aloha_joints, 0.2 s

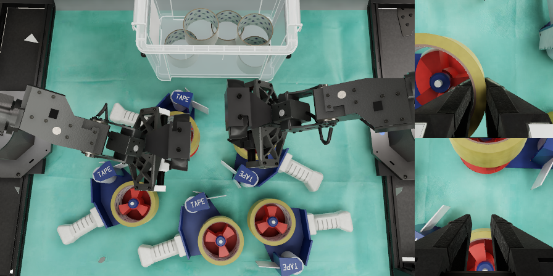R joints 2 0 32 0 23 1, -17 -40 126, -2 59 -81, 100 3 -1, 13. L joints -10 -1 36 9 25 -16, -57 71 91, -1 -49 -87, -100 2 0, 6. Camera -133 3 687, 19 1 -98, 1 -100 -1
[-0.174, -0.019, 0.627, 0.164, 0.444, -0.286, 0.10, 0.034, -0.001, 0.565, -0.005, 0.399, 0.013, 0.20]

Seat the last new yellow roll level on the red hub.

[-0.153, 0.032, 0.587, 0.065, 0.474, -0.194, 0.00, 0.034, -0.001, 0.565, -0.005, 0.399, 0.013, 0.18]
